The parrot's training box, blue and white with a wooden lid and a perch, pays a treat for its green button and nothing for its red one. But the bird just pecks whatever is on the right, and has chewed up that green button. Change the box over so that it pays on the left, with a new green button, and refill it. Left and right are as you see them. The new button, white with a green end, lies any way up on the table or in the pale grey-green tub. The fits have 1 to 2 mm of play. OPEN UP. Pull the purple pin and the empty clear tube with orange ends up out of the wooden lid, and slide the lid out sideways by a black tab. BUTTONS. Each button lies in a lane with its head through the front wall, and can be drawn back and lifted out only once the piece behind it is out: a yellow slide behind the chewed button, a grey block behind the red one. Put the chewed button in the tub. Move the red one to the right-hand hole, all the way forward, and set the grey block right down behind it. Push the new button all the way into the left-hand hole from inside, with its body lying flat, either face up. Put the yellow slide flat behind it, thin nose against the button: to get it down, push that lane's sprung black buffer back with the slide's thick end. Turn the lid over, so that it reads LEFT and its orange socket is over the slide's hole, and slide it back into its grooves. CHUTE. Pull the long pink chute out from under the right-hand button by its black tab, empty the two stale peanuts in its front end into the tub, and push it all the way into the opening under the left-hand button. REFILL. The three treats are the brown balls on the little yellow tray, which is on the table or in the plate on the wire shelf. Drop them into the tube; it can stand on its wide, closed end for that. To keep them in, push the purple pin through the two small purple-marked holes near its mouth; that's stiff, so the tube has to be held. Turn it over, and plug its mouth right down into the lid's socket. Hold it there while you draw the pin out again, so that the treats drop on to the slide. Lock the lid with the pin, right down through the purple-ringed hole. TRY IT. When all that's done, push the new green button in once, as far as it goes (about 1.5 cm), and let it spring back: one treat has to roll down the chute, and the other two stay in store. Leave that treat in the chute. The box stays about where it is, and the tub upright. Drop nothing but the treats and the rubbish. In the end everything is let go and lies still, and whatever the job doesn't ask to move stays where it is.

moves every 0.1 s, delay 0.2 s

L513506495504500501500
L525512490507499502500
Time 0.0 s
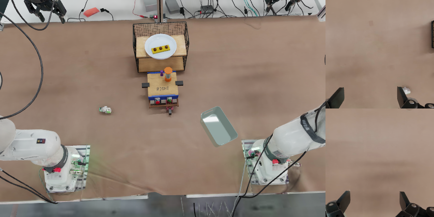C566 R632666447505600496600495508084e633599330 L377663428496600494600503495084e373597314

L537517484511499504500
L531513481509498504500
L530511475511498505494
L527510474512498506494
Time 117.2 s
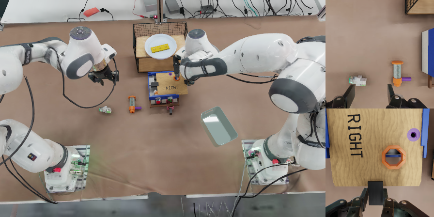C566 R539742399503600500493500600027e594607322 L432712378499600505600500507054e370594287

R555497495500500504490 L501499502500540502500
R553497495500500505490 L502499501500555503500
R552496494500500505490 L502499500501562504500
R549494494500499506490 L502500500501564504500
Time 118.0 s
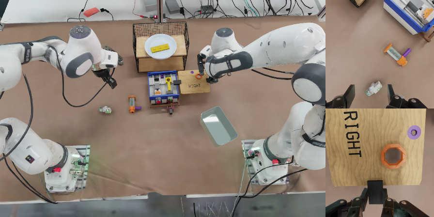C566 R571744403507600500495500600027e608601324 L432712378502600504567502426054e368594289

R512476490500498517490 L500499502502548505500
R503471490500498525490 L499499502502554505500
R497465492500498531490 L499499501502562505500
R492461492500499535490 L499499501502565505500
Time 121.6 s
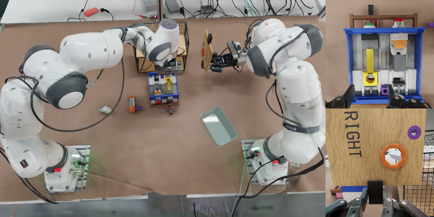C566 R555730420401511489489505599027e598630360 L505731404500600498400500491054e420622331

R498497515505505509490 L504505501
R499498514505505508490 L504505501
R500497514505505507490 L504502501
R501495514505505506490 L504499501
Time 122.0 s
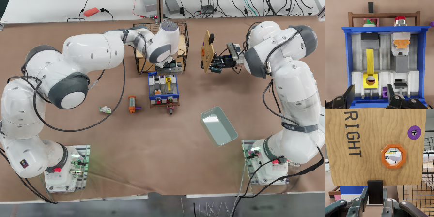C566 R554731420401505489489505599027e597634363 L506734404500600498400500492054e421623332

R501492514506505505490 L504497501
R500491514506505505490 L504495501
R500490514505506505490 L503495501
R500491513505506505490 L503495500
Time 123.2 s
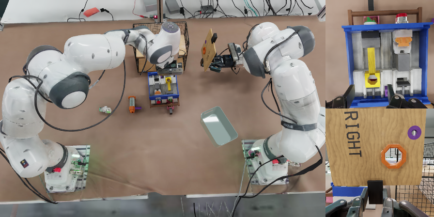C566 R554731424400499493493500600027e598636365 L507734405500600500400500494054e421624332

R500498500
hold
hold
hold
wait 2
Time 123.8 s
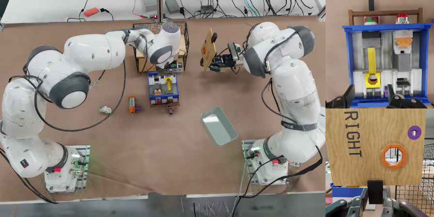C566 R554730424400499493493500600027e598636365 L507734404500600500400500493054e421624332

hold
L499506499
L500513499500499500500
L500513499
L501517499
L502519500
L502520501500499500500
L502517501
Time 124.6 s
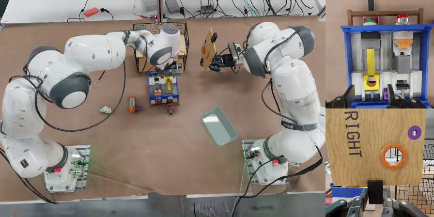C566 R554730424400499493493500600027e598636365 L506736404499600500400499492054e421624332

L503516501
L503515502
L504515502501499499500
L504516502
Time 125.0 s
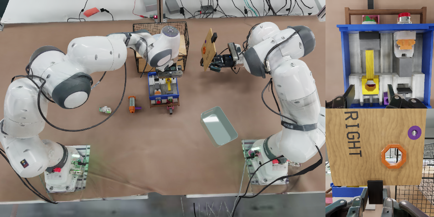C566 R554730424400499493493500600027e598636365 L506739404499600499400499491054e422626333

L503516501
L502513500
L502510500
L502507501
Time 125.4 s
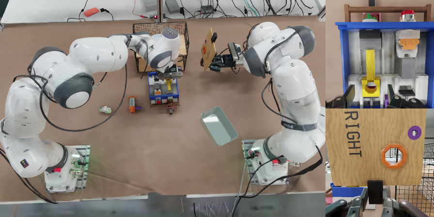C566 R554730424400499493493500600027e598636365 L506742404500600500400500491054e423627333

L502506501
L502506501
L502506501
L501505500500499500460
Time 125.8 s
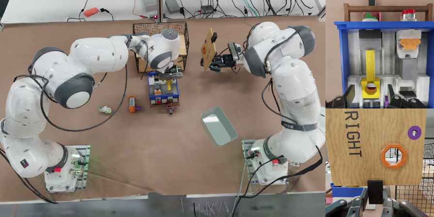C566 R554730424400500493493500600027e599636365 L506743404500600500400500491054e423627334

L501503500500499500460
L501501500500500500460
L501499501500500500462
L500499501500500500469
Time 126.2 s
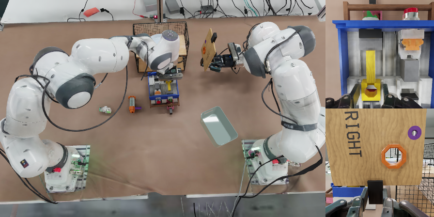C566 R554730424400500493493500600027e598636365 L507744404500600500400500490035e423628334

L500499501500500500469
L500499501500500500469
hold
hold
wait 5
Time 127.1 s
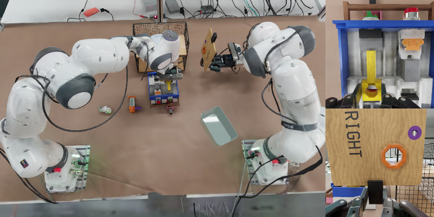C566 R554730424400500493493500600027e598636365 L507744404500600500400500490032e424627334

hold
L500487500
L500476500
L499464500
L497453500
L484449501
L469450502
L454465499
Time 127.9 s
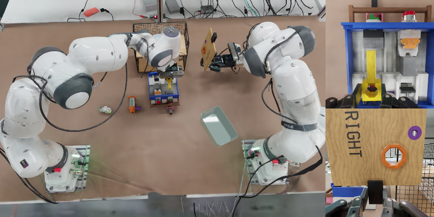C566 R554730424400500493493500600027e598636365 L507737405500600501401500490032e422625333

L444480495497501501490
L439492492497502501490
L451497489497503500490
L454498489498503499490
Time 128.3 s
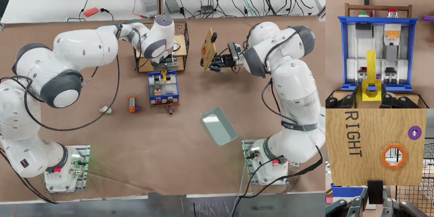C566 R554730424400500493493500600027e598636365 L498727409499600502401500488032e417619330

L454498489498503498490
L450497491498503498490
L458496490498503498490
L457497490498503498490
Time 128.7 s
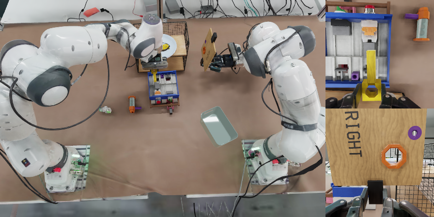C566 R554730424400500493493500600027e598636365 L485728410498600501401498488032e411613329

L456499490498503498490
L452502490499503497490
L461502490499503497490
L462507489498502497490
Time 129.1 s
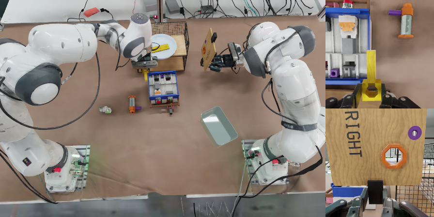C566 R554730424400500493493500600027e598636365 L473728411497600501401497488032e405610327

L462513489498502497490
L460518490498503497490
L469514489499503498490
L476521488499503498490
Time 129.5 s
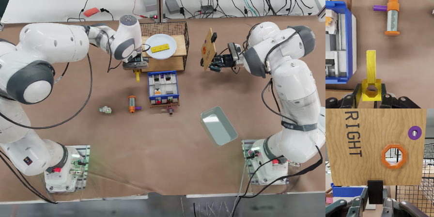C566 R554730424400500493493500600027e598636365 L461732412498600501401498488032e402607326

L484528488499503497490
L487536488499503497490e497504511
L490543490499503498490e501509517
L493544492498502498490
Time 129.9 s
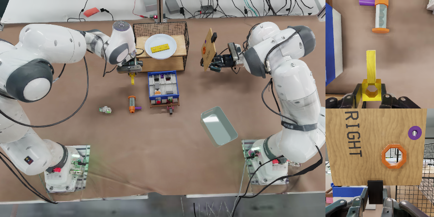C566 R554730424400500493493500600027e598636365 L454739411498600501401498488032e400608328

L497538494499503498490
L500532495499504499490
L502526494499504499490
L503521494499504499490
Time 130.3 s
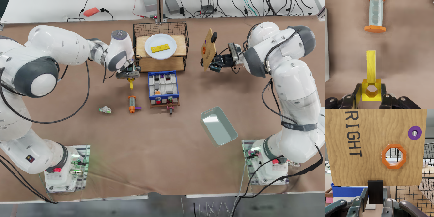C566 R554730424400500493493500600027e598636365 L451750410499600500401499487032e402611332

L503514495499504498490
L503512496500503498490
L503511496499503498490
L503511495499503498490
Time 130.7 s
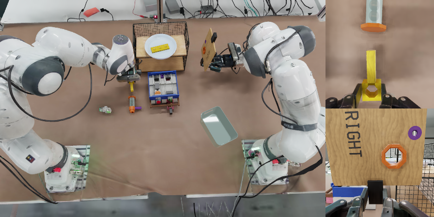C566 R554730424400500493493500600027e598636365 L451756410498600500401498487032e404613335

L503512495499503498490
L504513495499503498490
L504513495499503498490
L504510495499503498490
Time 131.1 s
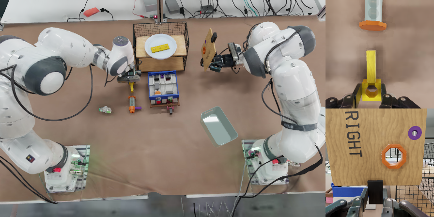C566 R554730424400500493493500600027e598636365 L450758410498600501401498487032e404614336

L505507495499503498490
L505504495499503498490
L505503495499503498490
L505502496499503498490
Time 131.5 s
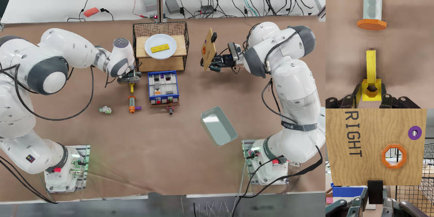C566 R554730424400500493493500600027e598636365 L450761410498600501401498487032e405615337

L505502496499503498490
L503502496499503499490
L501502497
L500502498500501500514
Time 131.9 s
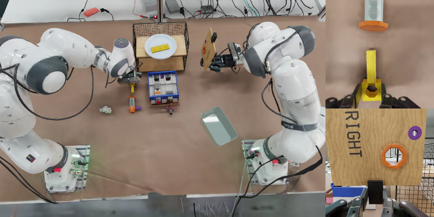C566 R554730424400500493493500600027e598636365 L451761409499600500401499489032e405615337

L500501499500500500514
L499501499500500500514
L499500499500500500510
hold
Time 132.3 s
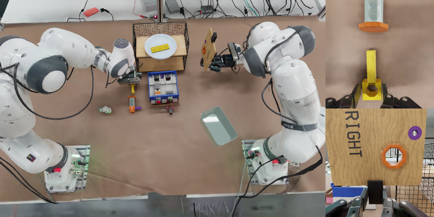C566 R554730424400500493493500600027e598636365 L452761409500600500401500490041e404615337

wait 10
L500477500
L500455500
L503434498
L503419495
L506413491
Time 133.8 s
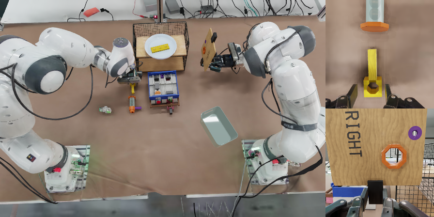C566 R554730424400500493493500600027e598636365 L452758410501600501401501490046e403614335

L509414488
L521425483499500502506
L533435479499499502506
L541454476499498502508
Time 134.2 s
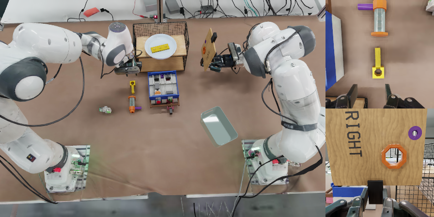C566 R554730424400500493493500600027e598636365 L454735409502600500400502491046e397605326

L545469477500498502500
L543480479500497503500
L542487480500497503500
L542490483500497503500
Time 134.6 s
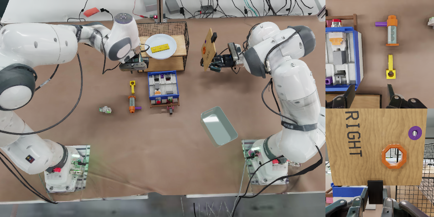C566 R554730424400500493493500600027e598636365 L467721402503600500400503493054e395602319

L543494485500497504500
L544498486500497504500
L546501487500497504500
L547503488501497504500
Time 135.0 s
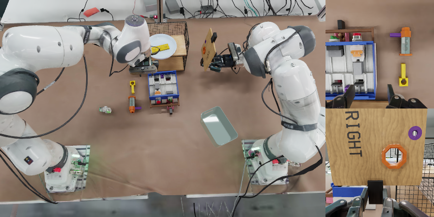C566 R554730424400500493493500600027e598636365 L479718394504600499400503492054e398603318

L547505488501497504500
L547506487501497504500
L546507487501497504500
L542516490501498505500e529523516
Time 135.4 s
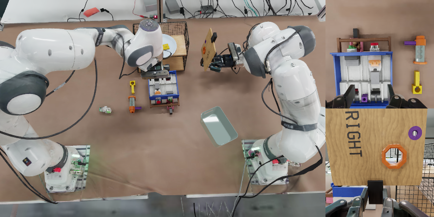C566 R554730424400500493493500600027e598636365 L492718388504600499400504492054e404605320

L537523493501498505500e529524517
L531527496501497504500
L522523501501497503500
L515521506502497503500
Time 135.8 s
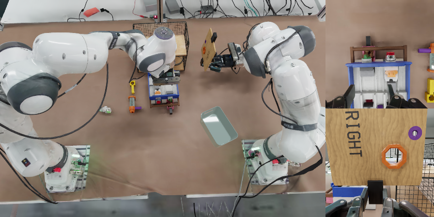C566 R554730424400500493493500600027e598636365 L504723383503600499400502493054e410610322

L511518508503497502500
L509516507503497502500
L508515506503497502500
L508513505503497502500
